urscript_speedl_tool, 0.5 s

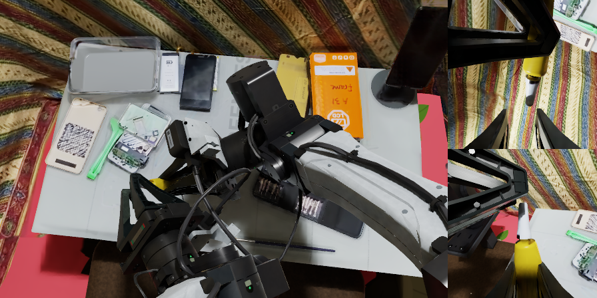R -82 536 102, -90 30 -33, -29 19 94, 20. L -117 481 85, -51 32 80, -53 61 -58, 26. Camera 663, -1 96 28, 100 1 0

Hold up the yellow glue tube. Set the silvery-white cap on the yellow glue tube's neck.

speedl(in_tool([0.000, 0.000, 0.000, 0.00, 0.00, 0.00]), a=5) # right
rq_move(221) # right
speedl(in_tool([-0.030, 0.005, -0.023, -0.68, 0.24, -0.94]), a=5) # left
rq_move(188) # left
